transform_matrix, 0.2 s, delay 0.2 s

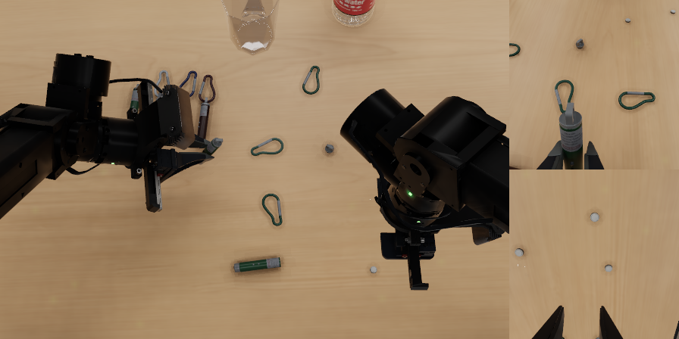R 200 -133 99, -2 2 -100, -100 2 2, 20. L 319 101 78, 10 -83 -55, -99 -11 0, 12. Camera 0 2 864, 35 4 -94, -2 -100 -5
right matrix: -0.024 -0.999 -0.024 0.200 -1.000 0.024 0.020 -0.133 -0.020 0.025 -0.999 0.099; gripper: 0.020
left matrix: 0.061 -0.993 0.096 0.319 -0.542 -0.114 -0.833 0.101 0.838 -0.001 -0.545 0.078; gripper: 0.012

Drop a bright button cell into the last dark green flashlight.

right matrix: -0.006 -1.000 -0.001 0.187 -1.000 0.006 -0.001 -0.177 0.001 0.001 -1.000 0.024; gripper: 0.021
left matrix: 0.633 -0.731 0.255 0.368 -0.672 -0.682 -0.287 0.177 0.384 0.010 -0.923 0.077; gripper: 0.000
